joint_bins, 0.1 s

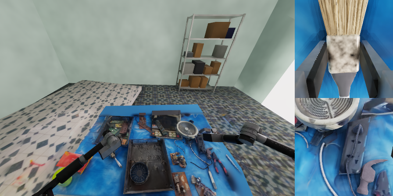R joints 166 -28 -165 -115 52 70 57, 606 -428 205, 64 0 -77, -1 -100 -1, 82. L joints -106 -84 133 -94 -8 101 -89, 561 279 22, 10 9 -99, 72 -69 1, 24. Torso joints 466. Base. Camera 138 1 820, 85 1 -53, 2 -100 0

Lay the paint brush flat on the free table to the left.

128 128 128 128 128 128 128 255 128 128 128 129 128 127 128 0 128 128 128 128
